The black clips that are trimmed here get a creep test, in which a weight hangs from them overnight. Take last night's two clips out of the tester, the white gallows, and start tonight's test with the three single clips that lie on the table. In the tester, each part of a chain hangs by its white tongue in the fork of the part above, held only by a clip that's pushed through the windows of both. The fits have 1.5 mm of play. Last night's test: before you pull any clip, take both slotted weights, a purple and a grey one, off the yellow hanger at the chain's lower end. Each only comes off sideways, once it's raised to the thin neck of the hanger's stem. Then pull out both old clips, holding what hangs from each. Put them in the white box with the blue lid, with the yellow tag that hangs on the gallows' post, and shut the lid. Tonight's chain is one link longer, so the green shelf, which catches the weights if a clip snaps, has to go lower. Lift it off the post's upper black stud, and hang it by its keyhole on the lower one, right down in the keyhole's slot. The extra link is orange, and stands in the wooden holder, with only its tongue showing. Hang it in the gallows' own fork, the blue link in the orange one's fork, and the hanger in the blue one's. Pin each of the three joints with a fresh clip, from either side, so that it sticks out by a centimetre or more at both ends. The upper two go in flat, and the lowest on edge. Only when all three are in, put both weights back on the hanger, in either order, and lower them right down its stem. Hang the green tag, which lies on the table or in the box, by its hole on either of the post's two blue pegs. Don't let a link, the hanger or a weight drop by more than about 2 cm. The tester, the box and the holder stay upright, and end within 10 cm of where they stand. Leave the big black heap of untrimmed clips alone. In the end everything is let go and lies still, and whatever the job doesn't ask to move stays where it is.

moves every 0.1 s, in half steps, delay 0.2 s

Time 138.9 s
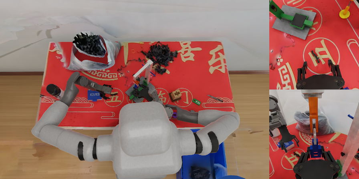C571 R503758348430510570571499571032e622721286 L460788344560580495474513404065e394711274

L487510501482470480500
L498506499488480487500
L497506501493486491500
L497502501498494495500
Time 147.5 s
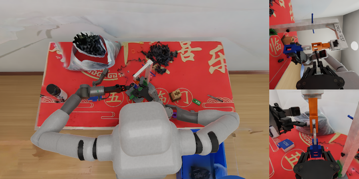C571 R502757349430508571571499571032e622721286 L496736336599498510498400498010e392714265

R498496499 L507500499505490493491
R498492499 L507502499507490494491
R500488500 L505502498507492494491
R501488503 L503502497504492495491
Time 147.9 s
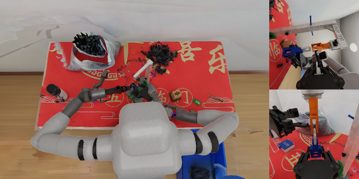C571 R502757348429508570571500571032e621721286 L497737336598493517494400493010e392714262

R501480503 L503502497
R500472500 L501502496
R502472501
R501476503
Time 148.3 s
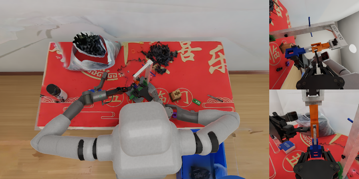C571 R502754348429508570571500571032e622720286 L498737336597490521492401490010e392715261

R501486503
R501494503
hold
hold
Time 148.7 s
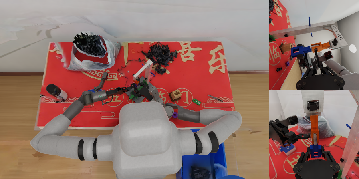C571 R502750349429508570571500571032e623719286 L498737336597490521492401490010e392715261

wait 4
L502500501
R500504500 L506500502
L506500502
L506500502
L506500500
L506502500
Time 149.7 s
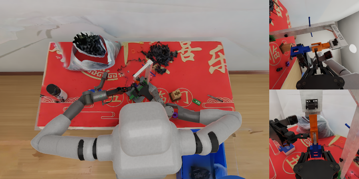C571 R502751349430508571571500571032e623719286 L498737336597490521492401490010e392715261

L506502500
L506504500
L506502502
L506502502
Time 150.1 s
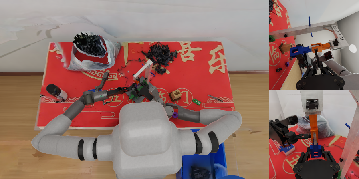C571 R502751349430508571571500571032e623719286 L499737336597490521492401490010e393716261

L502502505
L499502508
L499502508
L500500504
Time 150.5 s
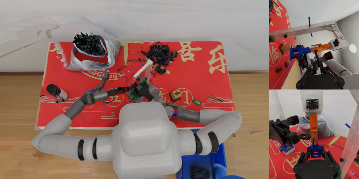C571 R502751349430508571571500571032e623719286 L500737337597490521492401490010e393716261

hold
R500498500 L504502501
L504502501
R500496500 L504502500
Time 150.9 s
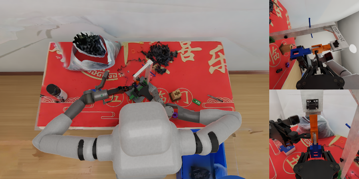C571 R502751349430508571571500571032e623719286 L499737337597490521492401490010e393716262

R500496500 L504502500
L506502500
L506502500
L506502502
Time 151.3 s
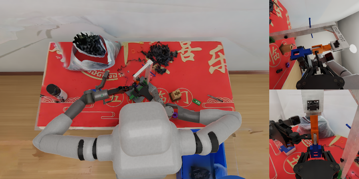C571 R502750349429508570571500571032e623719286 L500737338597490521492401490010e393717262

L504500506497504503491
L503498508493508506491
L502498505496506505491
hold
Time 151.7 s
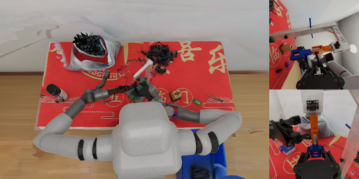C571 R502750349430508570571500571032e623719286 L500737338598492520493401492010e394717263

hold
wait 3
L501500503499502502491
L501498503497504503491
L501498503497504503491
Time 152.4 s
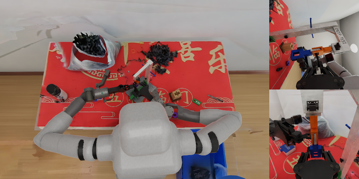C571 R502750349430508570571500571032e623719286 L501737339598494518495400493010e394717264

L501498503497504503491
hold
L501498503499504504491
L504500506497504503491
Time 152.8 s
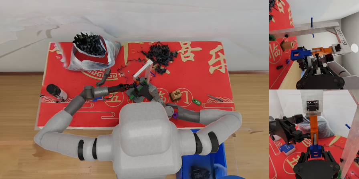C571 R502750349430508570571500571032e623719286 L501737339599496515497400496010e394717266

L506498507497504503491
L507500509497504503491
L510500513499504504491
L512498513499504504491
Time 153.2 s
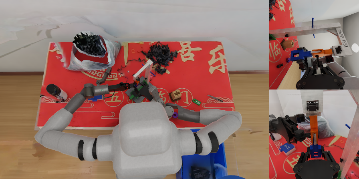C571 R502750349430508570571500571032e623719286 L502736340599498513499400498010e395717268

L510498513
L506500507
hold
hold
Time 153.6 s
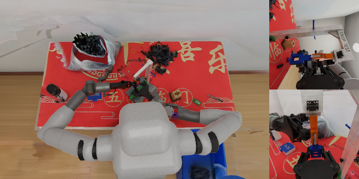C571 R502750349430508570571500571032e623719286 L504736343599500510501400499010e396718271

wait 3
R500502500500500500514 L499500502498502499523
R500502500500500500512 L500500500498502499523
R500500500500500500510 L499500502500500500519
L500498500
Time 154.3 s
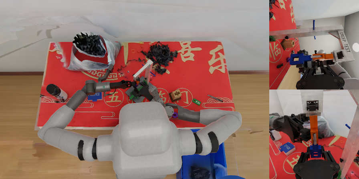C571 R502750349430508571571500571037e623719286 L504736343600500510500400500020e397719272

hold
hold
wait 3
R511500489 L483500493
R522498478 L468500487
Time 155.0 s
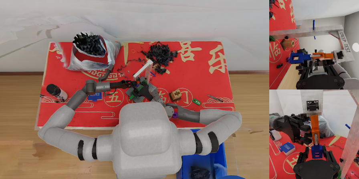C571 R502750349430508571571500571043e624718286 L504736343600500510500400500031e397718271

R539502462 L457502483503498503500
R548504450 L454502481
R558528446493492491500 L459516473519498512500
R563546445489484485500 L465532464535498520500
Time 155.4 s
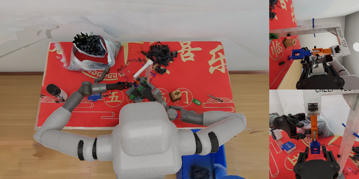C571 R507749344429507570571500571043e628714282 L497736340599501510501400498031e394715267

R574560450490482483500 L473554444547498528500
R577568449490482481500 L477576428551498533500
R579576448489482478500 L483586418552500532500
R577574447487482480500 L484588416555502531500
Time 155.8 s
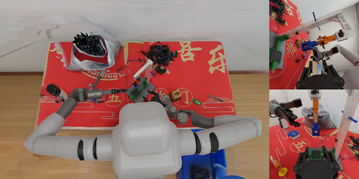C571 R520758333423518561562498579043e636702275 L490745333598515515519407470031e389707259

R581572448487482480500 L482590415554506526500
R584568447489482478500 L479590418555508524500
R584566447489482478500 L478596420553508523500
R580564446489482480500 L478600420553510523500
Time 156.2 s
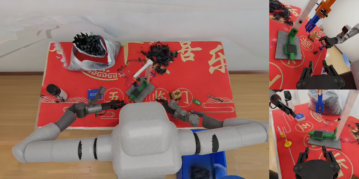C571 R535772321418533547549497587043e639691270 L486763318593528524536435433031e385696251

R563556461490486483500 L484602427549512522500
R546550471491488486500 L493600432548514521500
R524536484495492491500 L508578454539512516500
R512528492498496495500 L518556471530508512500e517552473
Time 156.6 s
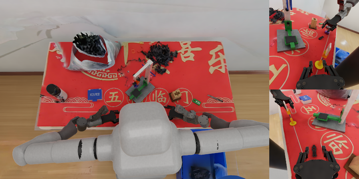C571 R548784312418547534538498593043e640686267 L483783303590533528537476410031e386698248

R502514494 L517532490521504506500e514538476
R501506496 L512516498512500503500
R501504496 L506508502
R501504496 L503504499
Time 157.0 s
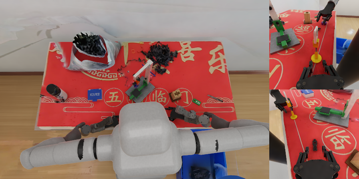C571 R550788311419550531535498594043e640687267 L485792298589534530532498405031e389706244

R501502496
hold
R500502496
R500502496
R501502498
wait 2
R493516501500500500495 L515502506
R485528505500502500495 L530502512
R483534504 L535500514500502500500
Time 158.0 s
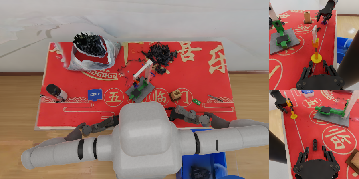C571 R550789311419550531535498594042e640688268 L486794298589534530533499405031e389708244

R484536502 L535498514
R488530502 L528498511501504498500
R491522501 L523498507
R496516500 L513500505
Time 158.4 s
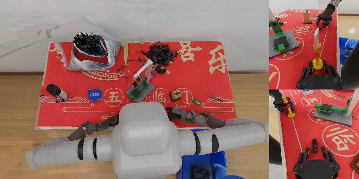C571 R547795312419550532536498593039e639694270 L492794301589534530532499405031e391712244

R496512499 L510500502
R499508497 L506500500
R499504497
hold
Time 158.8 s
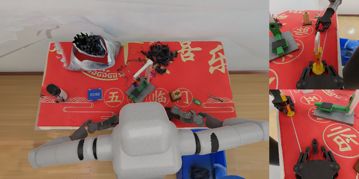C571 R546797312419550532536498593039e638697272 L495794302590534529531499405031e392715244

hold
hold
R501502498498500499462 L500500500500500500469
R501502498498500499462 L500500500500500500469
R501500498500500500475 L500500500500500500480
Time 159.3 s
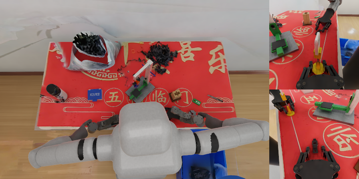C571 R546798312419550532536498593032e638697272 L495794302590534529531499405026e392715244

R500498500500500500484 L500500500500500500489
R500498500500500500484 L500500500500500500489
R500500500500500500484 L500500500500500500489
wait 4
R500484500 L500484500
R499466502 L500468500
R499458502495502502490 L500458511500492500490
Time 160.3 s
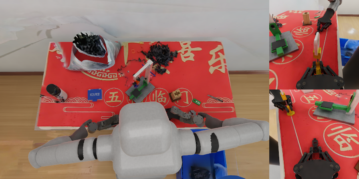C571 R546797312419550531536499593017e638696271 L495794302590534529531499405012e392714244

R499458504491504505490 L503454519501486498490
R487456512476508516490 L518470552503472497490
R475450520462512524490 L530488585503460497490
R459446533458514530490 L543478601503454497490
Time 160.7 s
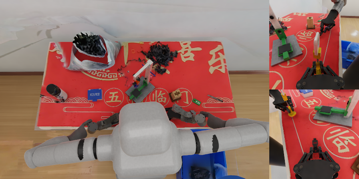C571 R545790312418549530538507592017e639692270 L496786306587533537539499408012e391712244

R448444539454516533490 L547466609503450499490
R442446542452514534490 L543470612501450498490e578598473
R446446539452514534490 L538486610500450500490e600608477
R449446540452514534490 L520504596498458499490
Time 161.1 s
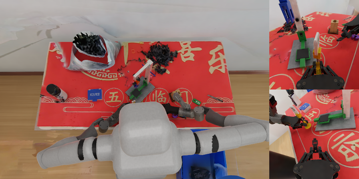C571 R537779318411540524542546578017e639693272 L503783327569533564567501426012e399724242

R452444539452514534490 L513514581497472497490
R454444540454512535490 L500514558498482499490
R455446538453512537490 L496506537500490500490
R456448539453512537490e485538511 L495502517
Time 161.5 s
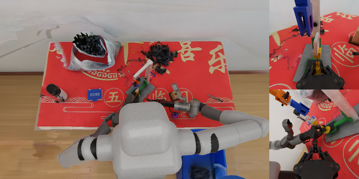C571 R527768326406524522532581549017e637698276 L508784345551534579584500446012e414740241

R455448538453512537490e484540509 L495502507e509504495
R462458530462510530490 L497502503e507502492
R470468520469506524490 L497504501
R483480517479504515490
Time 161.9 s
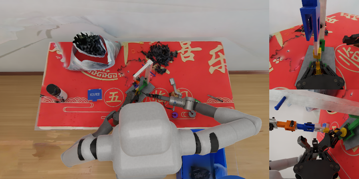C571 R518758334404507526511598515017e634704279 L508784348549534580585500448012e417742242

R487488510488502508490
R495494507494502504490
R497496501
hold
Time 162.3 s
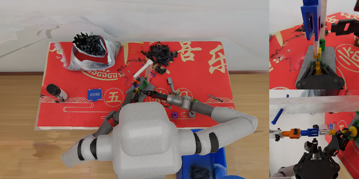C571 R514754337404501528501600501017e632707280 L507785348549534580586500448012e418743242

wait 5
R499500504502504501490 L497498503501496498490
R497500503503508503490 L494498504503490499490
R493500501504510506490 L495498502502492501490
R492502499505510504490
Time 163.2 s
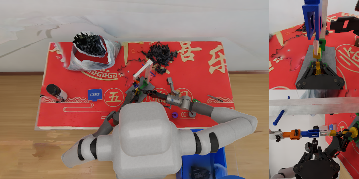C571 R514754337405500530501600502017e632708280 L507785349547534582587500450012e418743241

R492502499505510504490 L500494500
R492502499504510506490 L500488500
R492502499502508505490 L500482500
R494504500503508503490 L497482501
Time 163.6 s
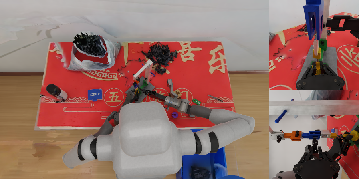C571 R513753338408496538498600506017e631710279 L507784349545534583588500452012e419743240

L497474501
R497502497 L497468501
L497466501
L497470501
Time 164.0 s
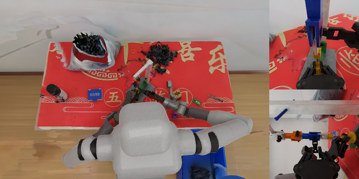C571 R512754339409493542496600508017e630712279 L507780349545534583588500452012e418743240

L497482501
L497494501
hold
hold
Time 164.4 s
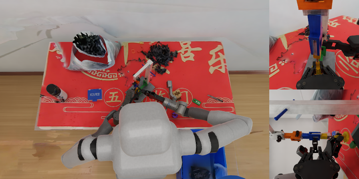C571 R512754339409493542496600508017e630712279 L507776349545533583588500452012e418742240

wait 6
R497500501500502500490
R495502502499504502490
R494502500
R496502500
R497502501
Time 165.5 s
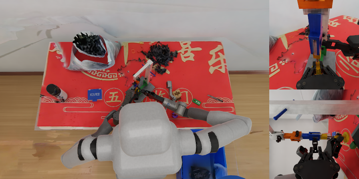C571 R511754339410493543495600508017e630713279 L506776349545533583588500452012e417742240

R496500500
R496502500
R496502500
R496502500
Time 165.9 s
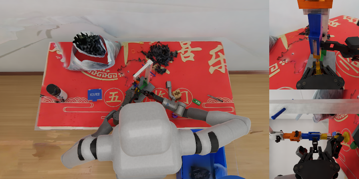C571 R511754339410492543495600508017e629714279 L506776349545533583588500452012e417742240

R497502501
R500500504
R504500506
R501500507
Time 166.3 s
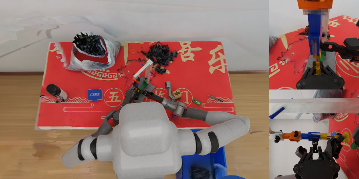C571 R510754339410492543495600507017e629715280 L506776349545533583588500452012e417742240

R501498507
R500498504
R499500502 L500498500
R497500501
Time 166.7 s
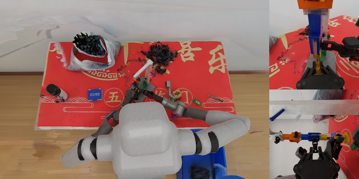C571 R510754339410492543495600507017e629714280 L506776349545533583588500452012e417742240

R496500500
R496502500 L500498500
R496502500
R497502503
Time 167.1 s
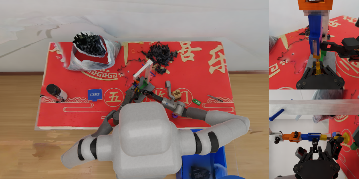C571 R510754340410492543495600507017e629715280 L506776349545533583588500452012e417742240

R497502503
R499500508499494497490
R500498511496488494490
R501498509498492495490
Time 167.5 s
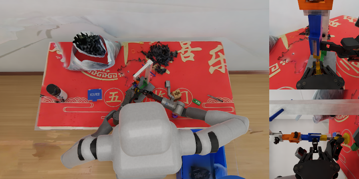C571 R509754340410492543495600507017e628715280 L506776349545534583588500452012e417742240

R502500505
hold
hold
hold
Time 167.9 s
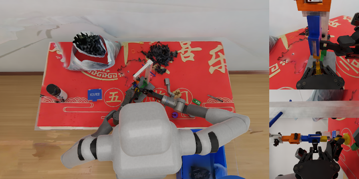C571 R509754341408494539496600506017e629714282 L506775349545533583588500452012e417742240

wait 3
R502500501499498497490
R499500502499496497490
R499498504498494499490
R499498504496494499490
R499498504497494497490
R499498502499494497490
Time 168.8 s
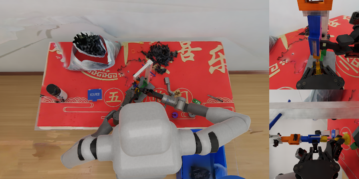C571 R509754341407496536498600505017e629713282 L506776349545534583588500452012e417742240

R499498502499494497490
R499500504499494497490
R496500505497494497490
R496500505
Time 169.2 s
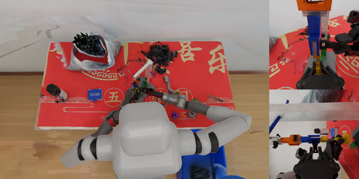C571 R509754342405498532499600503017e629712283 L506775349545534583588500452012e417742240

R492498510498496499490
R488498513498494499490
R487498516499494497490
R488498514499494497490e489514506
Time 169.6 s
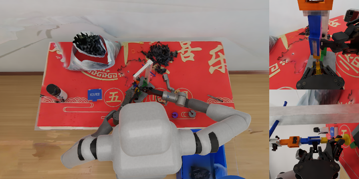C571 R508753343404500528501600501017e628712285 L506776349545534583588500452012e417742240

R492498510e492514499
R497500503
hold
hold
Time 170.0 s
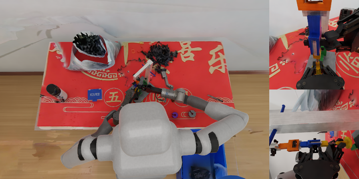C571 R506753345403502525502600501017e627713286 L506775349545533583588500452012e417742240

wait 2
R498500499499500502540 L500502500500500500514
R498500499500500500540 L500502500500500500512
R498498499500500500540 L500502500500500500510
R496494499499500502527
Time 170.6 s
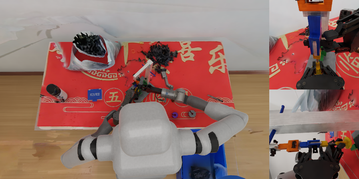C571 R506754346403502525502600501033e627714286 L506775349545533583588500452017e417742240

R497492497499500502513 L500504500
R497492497501498503505 L498504499
R497494497 L498504499
R498496499 L499506497
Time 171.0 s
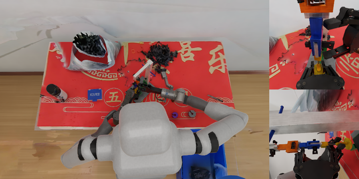C571 R506754346403502525503600500069e627714286 L506775349545533583588500452022e417742240

R496494499 L499506497
R497494497 L498504499
R497492497 L498504499
R515494489 L493504486
R533494481500500500500 L485502472
R550500473504502495500 L476500462
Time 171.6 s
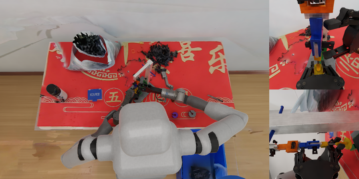C571 R507754346403502525502600501069e627713285 L506775349545532583588500452022e417742240

R556500469509500495500 L474500457
R573518463520504487500 L479502466
R588532458531510476500 L486504477
R597544451535510471500 L491504490
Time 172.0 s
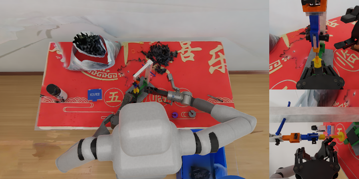C571 R518755341404504527507600507069e632707280 L503774342546532583588500452022e413738236

R598548449538510470500 L493506495
R599554451536510469500 L494504498
R597554451536508469500 L496504500
R601554452537508467500 L496504500
